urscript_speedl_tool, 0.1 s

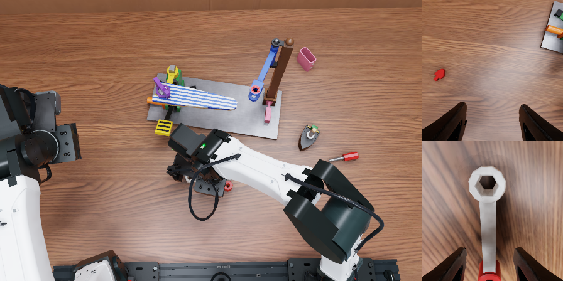R 8 881 198, 1 100 1, 22 -1 98, 45. L -295 680 236, -5 89 45, 99 -1 13, 47. Camera 912, 0 95 33, 100 0 0

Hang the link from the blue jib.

speedl(in_tool([-0.001, 0.000, 0.003, -0.01, 0.02, 0.00]), a=5) # right
rq_move(136) # right
speedl(in_tool([0.000, 0.000, 0.000, 0.00, 0.00, 0.00]), a=5) # left
rq_move(127) # left
